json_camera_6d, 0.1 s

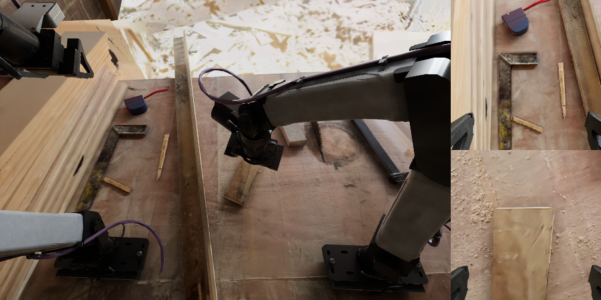R 80 22 599, 12 35 93, 93 29 -22, 89. L -323 -157 427, 3 8 100, 100 2 -3, 89. Camera 562, -2 -59 -81
{"right": {"position": [0.080, 0.022, 0.599], "rotation": [0.343, -0.893, 0.291, 0.932, 0.285, -0.223], "gripper": 0.089}, "left": {"position": [-0.323, -0.157, 0.427], "rotation": [0.025, -0.996, 0.082, 0.999, 0.023, -0.030], "gripper": 0.089}}

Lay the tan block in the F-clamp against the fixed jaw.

{"right": {"position": [0.083, 0.007, 0.611], "rotation": [0.393, -0.903, 0.173, 0.902, 0.342, -0.264], "gripper": 0.090}, "left": {"position": [-0.323, -0.157, 0.427], "rotation": [0.025, -0.996, 0.080, 0.999, 0.023, -0.031], "gripper": 0.089}}
